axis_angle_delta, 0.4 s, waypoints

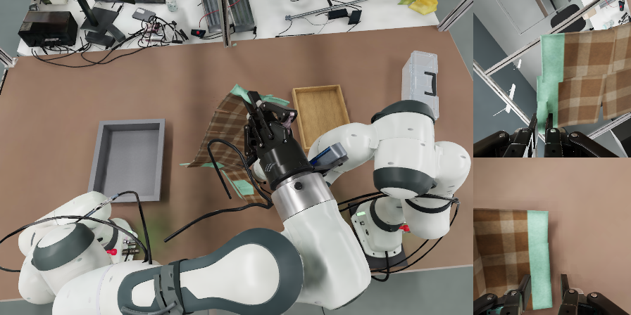R 196 -58 24, 14 13 -98, 69 -72 0, 40. L 113 -17 751, 96 29 -2, -17 50 -85, 12. Camera -183 30 1201, 38 -2 -92, -8 -100 -1

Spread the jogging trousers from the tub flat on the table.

right position: 0.0 0.3 -0.9; rotation: 0.66 -0.54 -0.53 0.1; gripper: 0.0
left position: 0.0 0.0 0.0; gripper: 0.0
